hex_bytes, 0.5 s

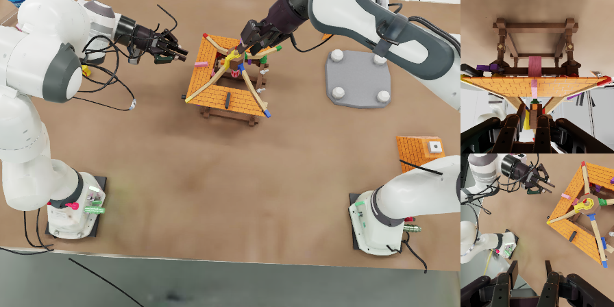R 56 714 549, -60 80 -8, 73 58 37, 43. L -146 978 726, 90 40 -15, 17 0 99, 21. Camera 1205, 2 94 35, 100 -2 0

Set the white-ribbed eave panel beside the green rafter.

905B9F7D872F8277CBA7475D75A5C88B0918A73C30
